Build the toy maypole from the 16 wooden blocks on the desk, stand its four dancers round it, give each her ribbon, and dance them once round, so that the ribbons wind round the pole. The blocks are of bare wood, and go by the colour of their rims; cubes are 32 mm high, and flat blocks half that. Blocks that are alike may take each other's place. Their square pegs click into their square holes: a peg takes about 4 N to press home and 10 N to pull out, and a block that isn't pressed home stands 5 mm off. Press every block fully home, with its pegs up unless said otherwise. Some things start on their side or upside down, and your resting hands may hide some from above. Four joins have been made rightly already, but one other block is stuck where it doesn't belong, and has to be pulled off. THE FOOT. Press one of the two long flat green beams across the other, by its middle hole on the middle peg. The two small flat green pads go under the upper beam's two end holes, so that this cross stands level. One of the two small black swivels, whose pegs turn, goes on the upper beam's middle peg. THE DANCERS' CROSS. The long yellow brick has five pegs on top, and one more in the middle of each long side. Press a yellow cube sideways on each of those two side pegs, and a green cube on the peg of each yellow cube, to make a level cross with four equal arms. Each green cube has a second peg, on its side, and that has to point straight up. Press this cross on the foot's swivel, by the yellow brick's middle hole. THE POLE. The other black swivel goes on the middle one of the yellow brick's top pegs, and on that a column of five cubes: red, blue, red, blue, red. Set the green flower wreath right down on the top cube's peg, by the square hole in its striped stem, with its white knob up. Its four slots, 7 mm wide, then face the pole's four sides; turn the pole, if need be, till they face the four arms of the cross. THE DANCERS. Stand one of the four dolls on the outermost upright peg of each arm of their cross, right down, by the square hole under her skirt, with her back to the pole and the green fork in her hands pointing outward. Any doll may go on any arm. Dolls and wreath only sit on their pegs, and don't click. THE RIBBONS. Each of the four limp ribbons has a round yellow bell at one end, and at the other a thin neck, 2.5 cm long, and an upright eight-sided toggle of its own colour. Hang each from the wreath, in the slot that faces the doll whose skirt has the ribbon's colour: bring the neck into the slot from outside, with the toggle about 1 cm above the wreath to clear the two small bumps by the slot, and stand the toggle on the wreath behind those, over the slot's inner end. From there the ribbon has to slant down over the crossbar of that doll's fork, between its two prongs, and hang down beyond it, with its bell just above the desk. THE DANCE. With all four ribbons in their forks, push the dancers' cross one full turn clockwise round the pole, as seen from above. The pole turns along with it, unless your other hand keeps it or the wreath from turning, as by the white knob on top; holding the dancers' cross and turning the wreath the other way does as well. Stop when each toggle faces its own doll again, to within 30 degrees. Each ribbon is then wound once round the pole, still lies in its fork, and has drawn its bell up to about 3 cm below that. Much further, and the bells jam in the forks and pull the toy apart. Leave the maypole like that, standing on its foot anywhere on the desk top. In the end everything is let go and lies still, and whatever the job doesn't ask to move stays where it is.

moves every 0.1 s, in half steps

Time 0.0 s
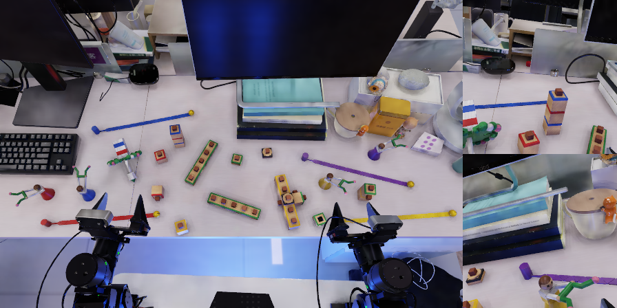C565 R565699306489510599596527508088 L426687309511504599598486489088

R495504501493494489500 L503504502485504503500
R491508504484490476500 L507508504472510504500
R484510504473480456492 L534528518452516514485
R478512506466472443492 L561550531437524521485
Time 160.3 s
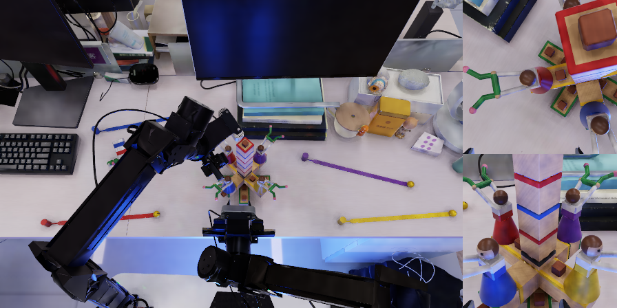C565 R495699307504526596600498496045 L479680336529587539548523415055

L407568536523564555500
L405566535522564553500
L405568528520566553500
L402568524517566554500
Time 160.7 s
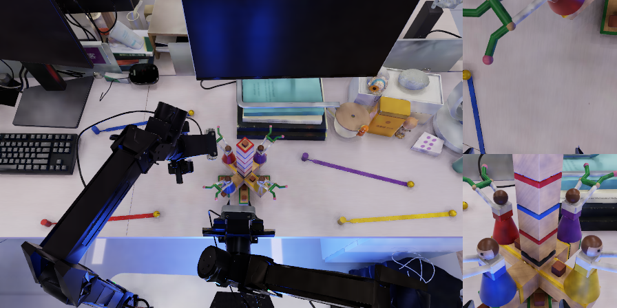C565 R495699307504526596600498496045 L460693341516589542502542409055

L401568514512568554500
L401568507508568553500
L402568498504568553496
L403570492501568554500
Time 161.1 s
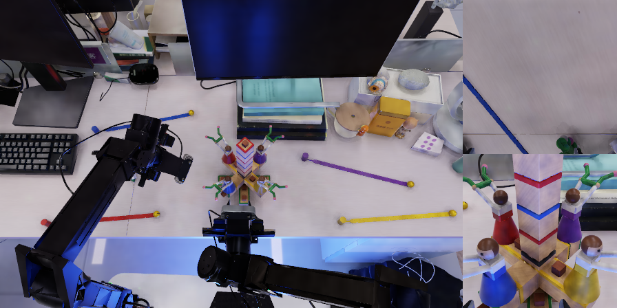C565 R495699307504526596600498496045 L441706342504590542453539421053

L402570484498566555500
L402568482495566555500
L404566474494566554500
L407566469491568555500
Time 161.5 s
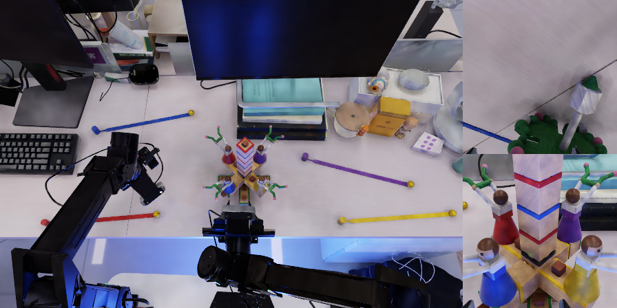C565 R495699307504526596600498496045 L422719338491590542417516447052

L435548473492552542500
L460530481493536528500
L483514490495518513500
L493510491495508504500
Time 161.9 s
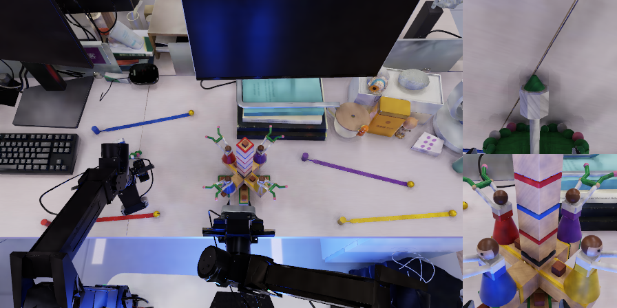C565 R495699307504526596600498496045 L414723336485589542407502464052

L498508492
L500508493
L501510491
L501510491
L501508491
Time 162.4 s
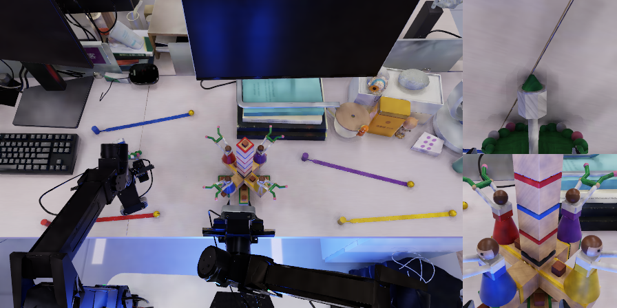C565 R495699307504526596600498496045 L414723336485589542406501465052

L500506493
L500506496
L501504498
hold
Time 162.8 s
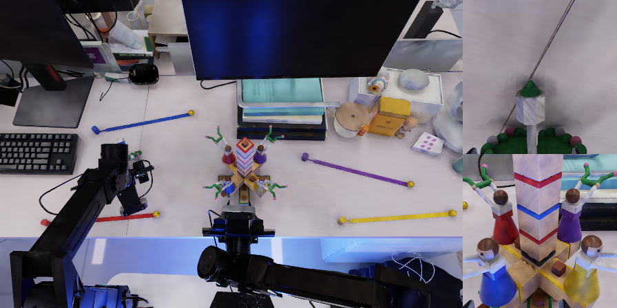C565 R495699307504526596600498496045 L414724335486590541406501465052

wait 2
L497516505
L495530513
L490550524
L488562537
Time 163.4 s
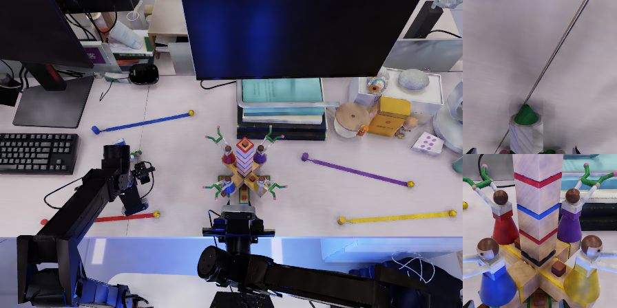C565 R495699307504526596600498496045 L413732337486591539406500465052

L491550532
L493528524
L497506517
L498500508
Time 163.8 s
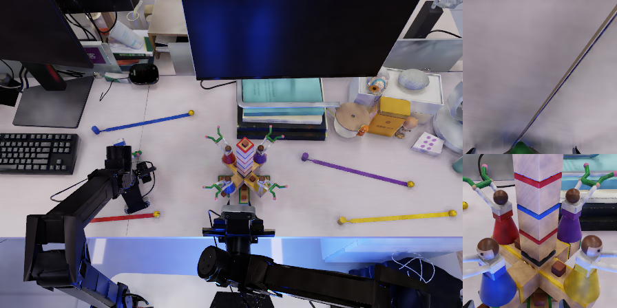C565 R495699307504526596600498496045 L412738340486591540406501465052

L500498504
L500498504
L500498504
L500498504
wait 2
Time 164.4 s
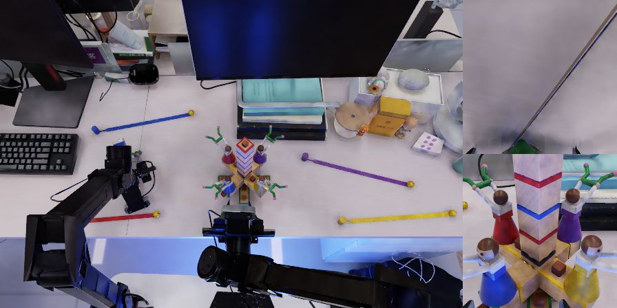C565 R495699307504526596600498496045 L412737340486590541406501465052

hold
R510478506505486503500 L500498500502500501460
R522456513511472504500 L500498500502500501460
R531414525520448509500 L498500499499500502473
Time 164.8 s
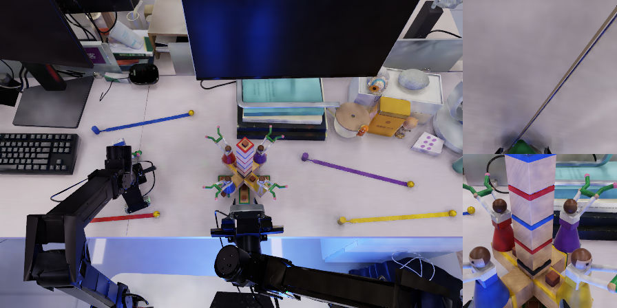C565 R500695309493523597600500507045 L412738341486590541406501465022

R537388531527430509500 L500498500499500502489
R537374531533422508500 L500498500500500500489
R534376525534418506500 L498500499500498500488
R519416511526434504500 L501472498
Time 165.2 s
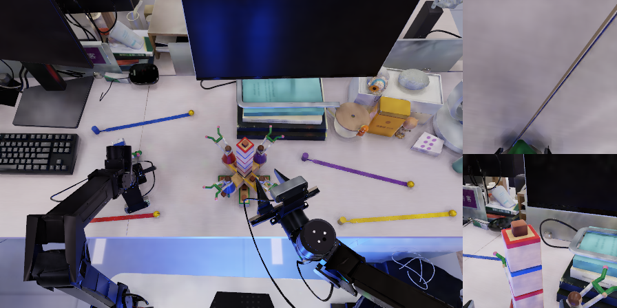C565 R511673316452504588588502548045 L412737340486590540406501465022

R502452497516452500500 L504444498502496497490
R492484493506474497500 L534408490512482472490
R492492493504488498500 L564392482521468449490
R493492496503494499500 L585392474522462434490
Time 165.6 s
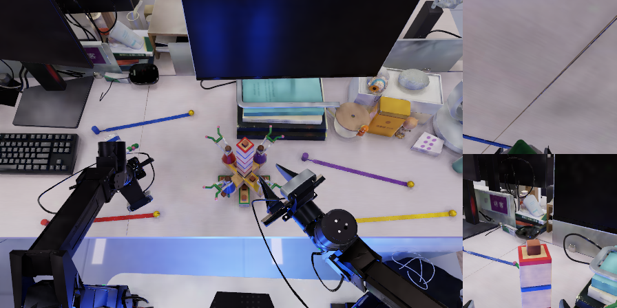C565 R511670316440502580580499560045 L419720338497588547413521455022

R495490497 L588396473523458430490
R497490498 L588396473524456428490
R497490498 L586396472523456425490
R497492498 L587396475521456424490
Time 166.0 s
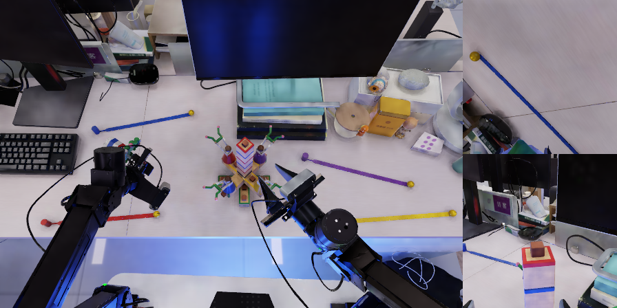C565 R511670316439501579579499561045 L435700332518576563445561442022

R498494499 L586394476521456424490
L590390481516460421490
L589386487514462418490
L592382494507468414490
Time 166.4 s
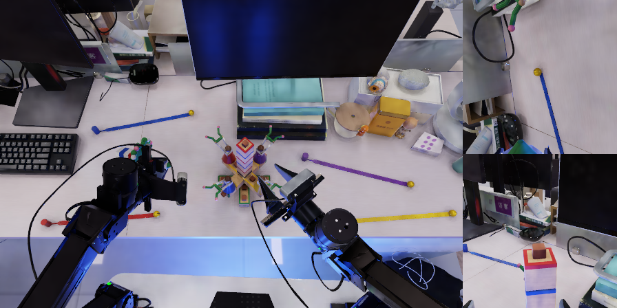C565 R510669316439501579579499561045 L453681327534558574493580441022

L593376499503474411490
L596378503497484410490
L595382505493490410490
L596384506490496411490
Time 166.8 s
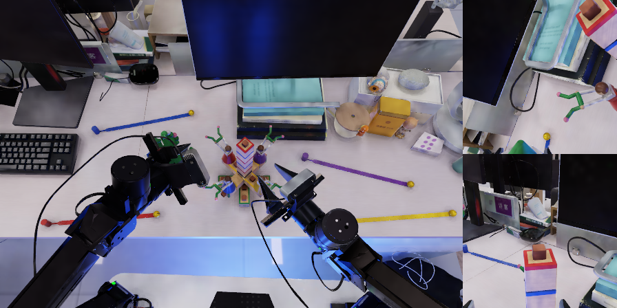C565 R510669316439501579579499561045 L471661327551538577540569440022

L599382505491498409490
L600384508489500408490
L595388512489502408490
L586406532488506410490
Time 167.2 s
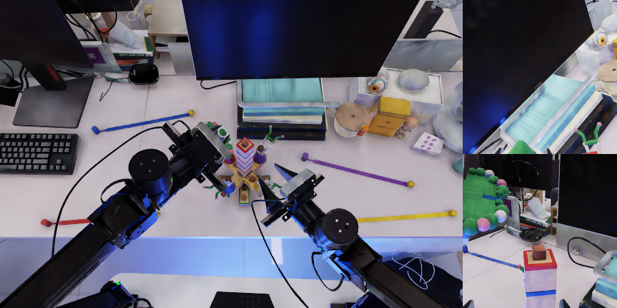C565 R510669316439501579579499561045 L491645329565514575568534435022

L583422549486512410490
L559446542489514431490
L535458528496512451490
L512460512503506472490
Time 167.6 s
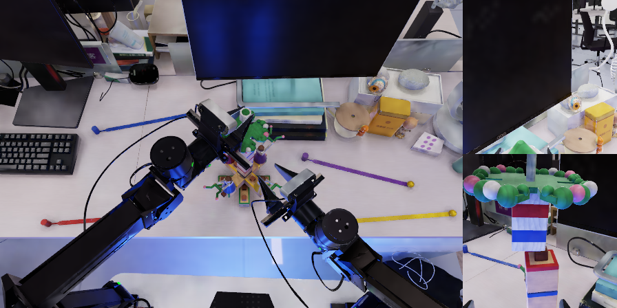C565 R510669316439501579579499561045 L501641337571497571571503429022

L503468502505504484490
L499472497505502491490
L499474497507502492490
L499476497506502494490
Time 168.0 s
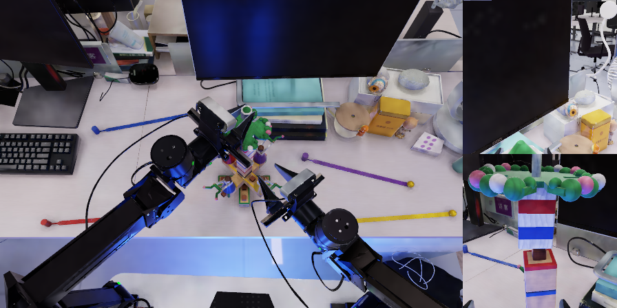C565 R510669316439501579579499561045 L502639337571495570570501429022

L499476497506502494490
L499482497505500496490
L498490499
L498494499
